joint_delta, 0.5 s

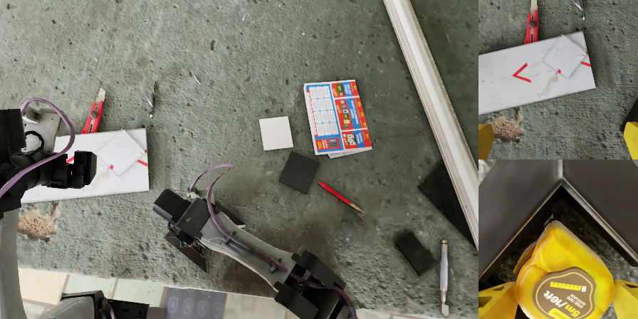R joints 63 132 110 -65 5 49, 218 91 35, 9 0 -100, 24 -97 2, 66. L joints 13 77 98 -83 5 11, 278 359 303, 47 2 -88, 2 -100 -1, 94. Camera 59 -7 1053, 33 4 -94, 13 -99 0

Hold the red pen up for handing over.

R500500506493500500515 L500500500500500500501
